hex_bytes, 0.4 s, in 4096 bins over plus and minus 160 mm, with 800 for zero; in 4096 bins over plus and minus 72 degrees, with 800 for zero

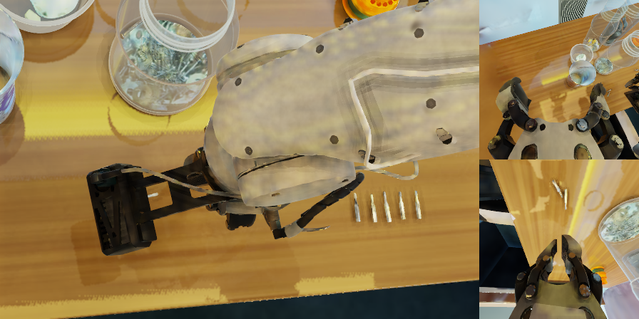R 160 798 160, 0 100 0, -25 0 97, 8. L -153 629 213, 20 57 80, 97 -2 -22, 120. Camera 847, 22 95 22, 97 -22 0

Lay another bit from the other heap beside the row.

8E083C8068017FE802F03800800800800800800000
